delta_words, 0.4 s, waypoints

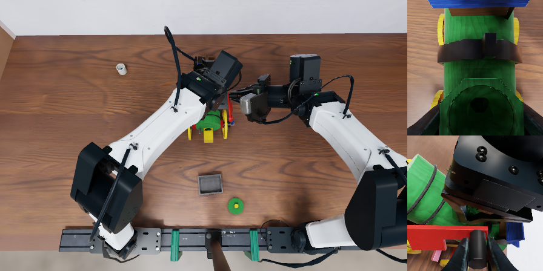R 87 585 325, -87 41 26, -14 -73 67, 11. L 8 625 344, 0 87 49, 100 -1 3, 52. Camera 794, 0 94 34, 100 0 0

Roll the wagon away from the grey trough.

R right 0 close 11 L right 2 up 1 away 30 cw 1 close 16
